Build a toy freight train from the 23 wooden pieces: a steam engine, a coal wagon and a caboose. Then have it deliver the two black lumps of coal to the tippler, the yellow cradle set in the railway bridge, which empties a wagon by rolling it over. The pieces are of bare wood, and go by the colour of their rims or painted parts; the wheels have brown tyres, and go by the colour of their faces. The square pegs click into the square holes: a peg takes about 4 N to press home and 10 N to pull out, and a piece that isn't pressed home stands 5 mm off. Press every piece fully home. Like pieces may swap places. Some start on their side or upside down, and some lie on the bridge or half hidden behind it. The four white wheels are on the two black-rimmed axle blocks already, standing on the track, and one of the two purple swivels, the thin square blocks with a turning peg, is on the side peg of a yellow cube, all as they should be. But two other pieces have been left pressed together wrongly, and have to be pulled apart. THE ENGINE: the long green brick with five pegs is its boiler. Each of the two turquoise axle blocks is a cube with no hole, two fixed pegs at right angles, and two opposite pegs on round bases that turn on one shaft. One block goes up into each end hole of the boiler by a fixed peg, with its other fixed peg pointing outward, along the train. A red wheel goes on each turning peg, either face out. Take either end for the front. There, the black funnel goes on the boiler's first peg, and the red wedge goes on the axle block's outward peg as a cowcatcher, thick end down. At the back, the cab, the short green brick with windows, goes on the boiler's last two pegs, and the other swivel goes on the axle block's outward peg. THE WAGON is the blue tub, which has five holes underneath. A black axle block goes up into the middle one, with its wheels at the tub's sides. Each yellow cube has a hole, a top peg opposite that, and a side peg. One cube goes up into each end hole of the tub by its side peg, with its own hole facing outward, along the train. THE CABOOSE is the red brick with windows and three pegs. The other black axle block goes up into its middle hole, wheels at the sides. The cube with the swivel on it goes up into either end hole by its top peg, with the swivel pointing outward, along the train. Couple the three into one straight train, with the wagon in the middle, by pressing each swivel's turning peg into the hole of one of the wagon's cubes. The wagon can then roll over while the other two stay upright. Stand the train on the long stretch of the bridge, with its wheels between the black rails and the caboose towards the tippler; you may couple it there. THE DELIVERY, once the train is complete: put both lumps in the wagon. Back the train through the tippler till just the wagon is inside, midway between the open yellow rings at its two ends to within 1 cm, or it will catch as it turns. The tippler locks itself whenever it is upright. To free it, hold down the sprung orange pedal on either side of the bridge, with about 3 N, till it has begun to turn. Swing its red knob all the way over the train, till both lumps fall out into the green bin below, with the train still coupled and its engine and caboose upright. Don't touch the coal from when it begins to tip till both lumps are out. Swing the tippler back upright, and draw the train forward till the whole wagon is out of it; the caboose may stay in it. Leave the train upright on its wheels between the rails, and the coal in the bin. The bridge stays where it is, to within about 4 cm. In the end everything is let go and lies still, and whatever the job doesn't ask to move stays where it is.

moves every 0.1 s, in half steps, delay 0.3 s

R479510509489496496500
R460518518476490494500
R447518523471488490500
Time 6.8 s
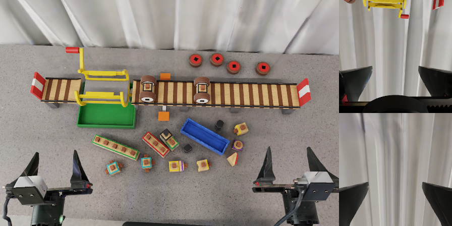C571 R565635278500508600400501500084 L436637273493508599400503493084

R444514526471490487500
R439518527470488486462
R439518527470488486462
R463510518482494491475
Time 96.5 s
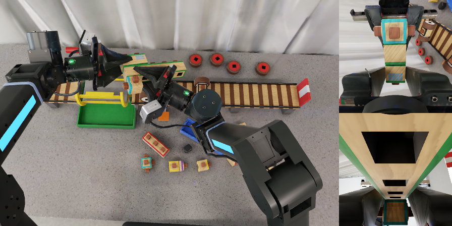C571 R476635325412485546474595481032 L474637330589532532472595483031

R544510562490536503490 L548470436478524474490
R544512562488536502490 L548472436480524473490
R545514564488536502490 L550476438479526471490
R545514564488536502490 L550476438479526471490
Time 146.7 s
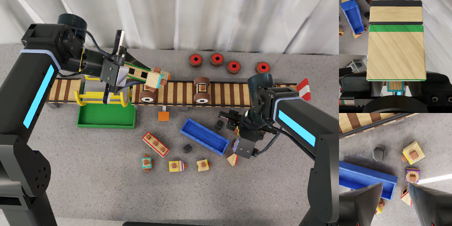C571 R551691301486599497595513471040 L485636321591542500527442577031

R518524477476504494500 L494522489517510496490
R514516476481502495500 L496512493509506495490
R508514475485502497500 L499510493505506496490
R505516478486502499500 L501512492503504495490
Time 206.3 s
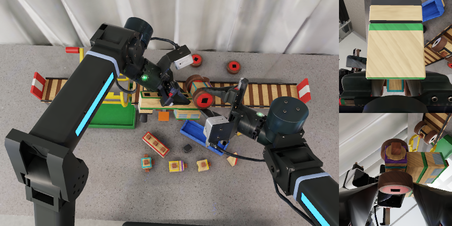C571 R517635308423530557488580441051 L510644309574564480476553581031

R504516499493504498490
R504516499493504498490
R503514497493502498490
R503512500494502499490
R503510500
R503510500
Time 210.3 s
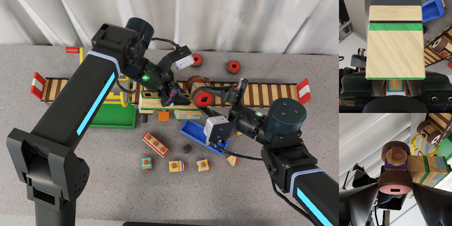C571 R517636309422526557486581443051 L510645308573565479476554581031

R507506505504506489490 L514488486494504492490
R505504503505504491490 L508496491496502495490
R504500502505502493490 L506500495497500497490
R501496502506500495490 L502502499500500500490
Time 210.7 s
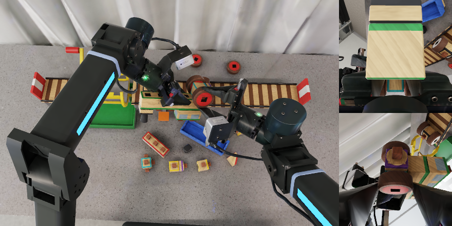C571 R517636309423527557487582444051 L510645308573565479476554581031

R500494500506500495490 L498504501500498503490
R500492500507498496490 L495504504
R497490500501498504490 L492506506501498504490
R496488498497496513490 L491510508502498506490
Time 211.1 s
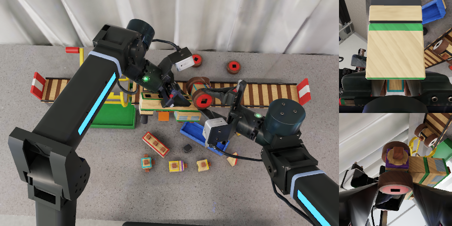C571 R517637308423529557489582444051 L510645308573565478476554580031

R495486497494494521490 L489512509501496507490
R493486495494494524490 L487514513502496509490
R493486495502494509490 L489514512504496507490
R492484494511494494490 L488512510504498507490
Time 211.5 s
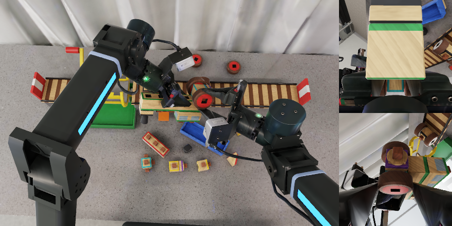C571 R517637308423528557487581443051 L510645308573565478476555580031

R492486494511494491490 L488512510504498507490
R493486495510494497490 L486512512505498509490
R493486495507494499490 L487512513505498509490
R493486495506494501490 L487512513505498509490
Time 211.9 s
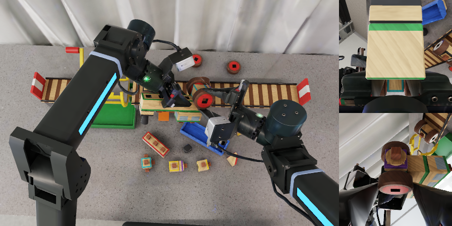C571 R517637308422527557484579441051 L510646308573565477476555580031

R493486495506494501490 L486512512504498507490
R493486495507494502490 L488512510504498507490
R493486495507494502490 L489510509504498507490
R493486495507494502490 L489510509504498507490
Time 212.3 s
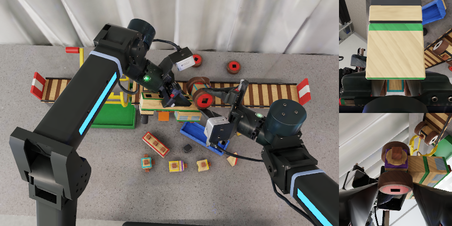C571 R517637308423527557485580442051 L510646308573565478476555580031

R493486495507494502490 L488510510502498506490
R493484495507494502490 L488510510504498505490
R497492497504496502490 L495506504503498503490
R501498502501500502490 L502502499498500501490
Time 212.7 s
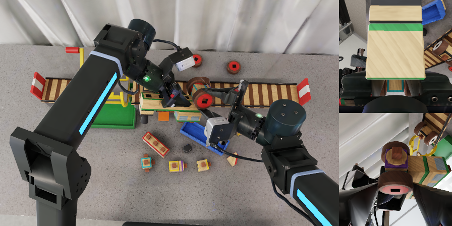C571 R517637308423527557485580442051 L510646308572565478476555580031

R500496500503500500516
R499494498503498500516
R499492498503498500514
R490478498508494504500 L508500494
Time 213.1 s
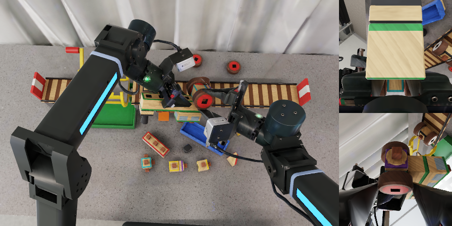C571 R517638308423528557485580442052 L510646308572566478476554580031

R487476497508492504500 L509500492
R487476497510492502500 L508498494
R489478496508492504500 L508498494
R492482499508494504500 L503500495
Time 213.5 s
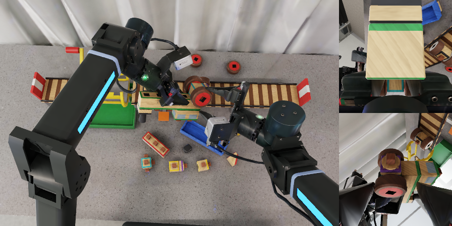C571 R519640309425531559484578439066 L509646309572566479474554580031

R496486501507496502500 L502502496
R512486493
R529488481
R531490477
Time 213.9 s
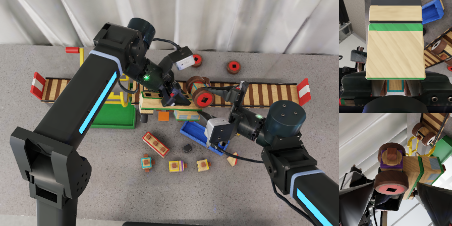C571 R517638308423528557485579441066 L510646309572566478475554580031

R526496478500498500500
R516496484504496502500 L501498507493492498490
R511498488507494502500 L501492517485482494490
R502496493508494504500 L500488526480474491490
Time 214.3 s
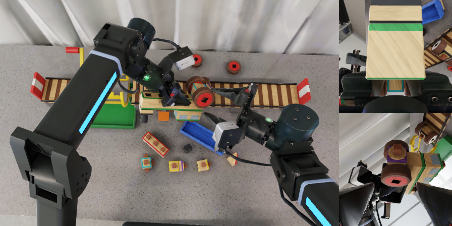C571 R522635305422526557485580443066 L510646308572566478475554580031

R497494497511494504500 L500484534480470491490
R493496501511494504500 L502480537477466491490
R491498502509494505500 L504482536474466490490
R487498503509492505500 L502482537473464489490
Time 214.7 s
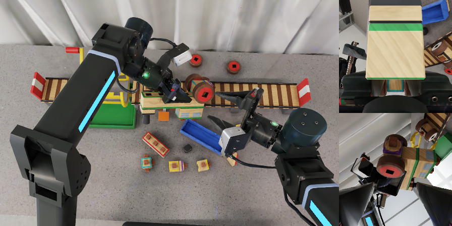C571 R523634303420522555485582445066 L510645311576561480468563571031

R483498504511492507500 L501480538474464488490
R481498505511492507500 L500476541475464489490
R480496507511494507500 L502472540477466488490
R476496509509494505500 L499476537474468488490
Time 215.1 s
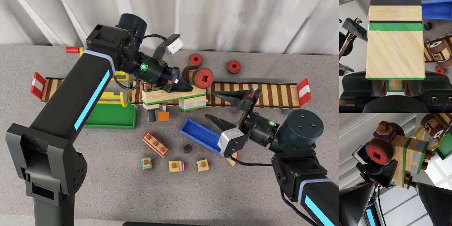C571 R521634303417516553486586451066 L511643317583554487459575551031

R473498512509494505500 L497484534473468486490
R470500514509494505500 L494492531470472483490
R469500516509494505500 L493494529470476483490
R466498518511494507480 L492496525469478482490
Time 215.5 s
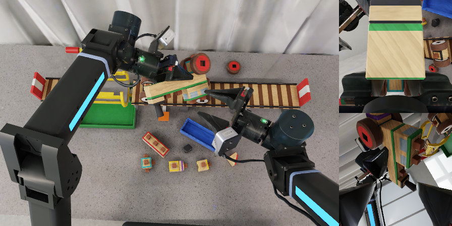C571 R516634305414510549485589456066 L511641322588547495456585528031

R463500521509496508480 L491500523470478483490
R460502520509496508488 L491502523472480485490
R460502523508496506500 L491496523476480484490
R461502522507498505500 L492494522480484485490
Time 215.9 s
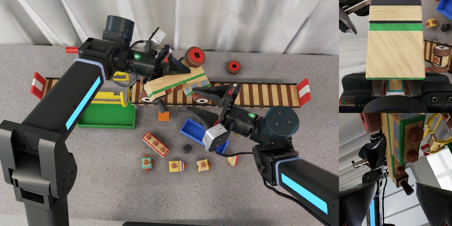C571 R509634307410504544485591462054 L510642325593538499462593501031

R467502520507498505500 L494494521484486487490
R474504516 L494490518490488491490
R482504515501502504500 L494494515492490494490
R483504514 L496490514496492495490
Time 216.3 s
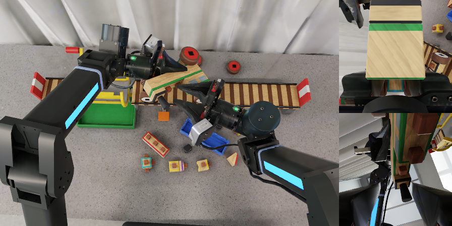C571 R502634310409499540484593466047 L508645327595531503470594482031

R487506513 L496490511499494496490
R489506512498502501500 L496492511500494497490
R489506512 L495490512500494497490
R486506512 L498490510500494497490
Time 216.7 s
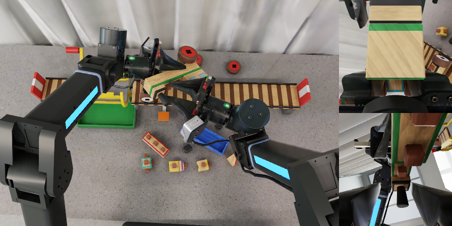C571 R496633312408495539482594469047 L508645329596526505476593471031

R488508510 L502490506
R491508508 L507490505
R495506507 L510488502
R495508504 L511488501
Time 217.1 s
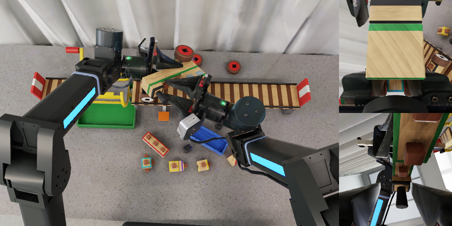C571 R495633313408495538482594470047 L506646330597525508479592467031

R495508504 L511490501
R497508503 L508494501
R496510501 L506496501
R496510501 L503496500
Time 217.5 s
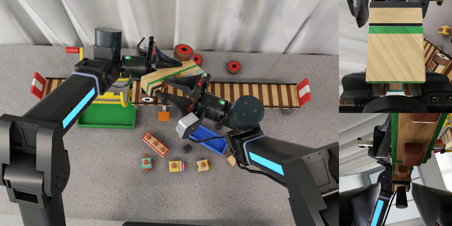C571 R494633313408494539482594470047 L506645331597525508479592467031

R496510501
R497510500
R499508498
R499508498
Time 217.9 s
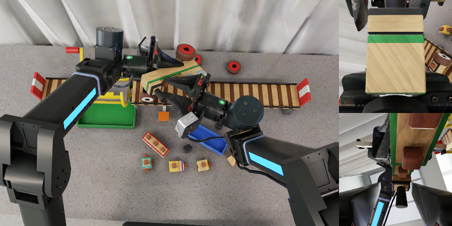C571 R494633314408494540481594471047 L507645331596525509479592468031

R499508498
R499508498
R504498502 L493500504
R507494505 L485506510
R505494503 L486506509
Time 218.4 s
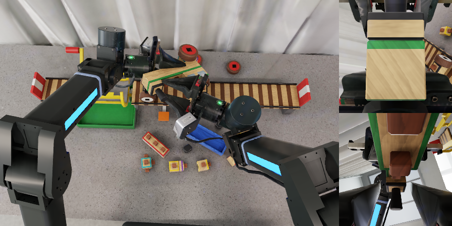C571 R493635313408496539482593468047 L508644329597525507479592468031

R504494502 L494504505
R503496500 L498506501
L500504500
L500504500
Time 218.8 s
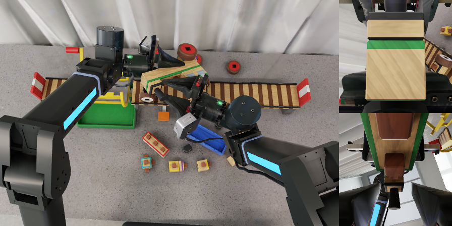C571 R493635314408496539482593468047 L507644330597524508479593469031

hold
R484500508500506500500
R472502516498510501500
R467504517498512501500
R474508516497508500500
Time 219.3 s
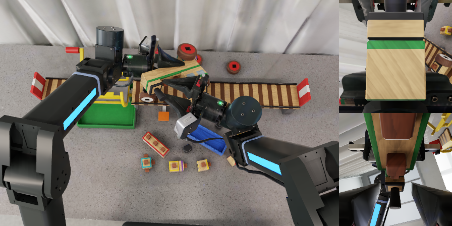C571 R493634314408495540482593469047 L507644330597524508479593469031

R480506514497506500500
R483506511
R484508508
R486508509
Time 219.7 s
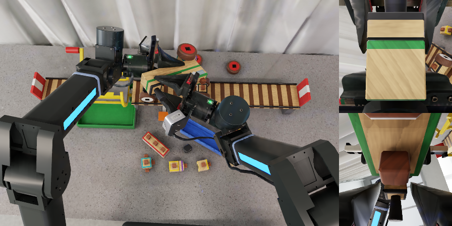C571 R488634316410494544479593470047 L507644330597525508479593469031

R486506509
R486504509
R487506506
R493508504
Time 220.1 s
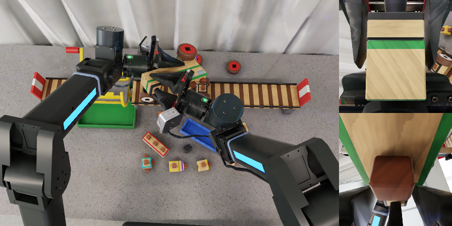C571 R485634318411494545479593469047 L507644330597525508479593469031

R497508503
R498506501499500498460
R498506501499500498460
R498504501499500498467
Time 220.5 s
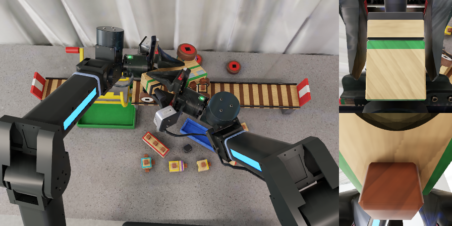C571 R484634318411494545479593469047 L507644330597525508479593469031

R498504501499500498469
R498504501499502498469
R500504500499502498469
hold
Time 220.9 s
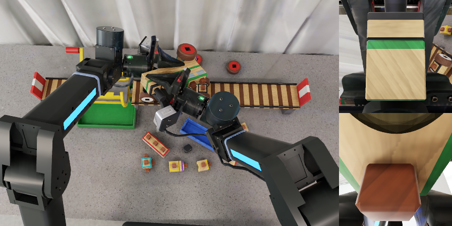C571 R484634318411495545479593469032 L507644330597525509479593469031

hold
hold
hold
L501498502499500498516
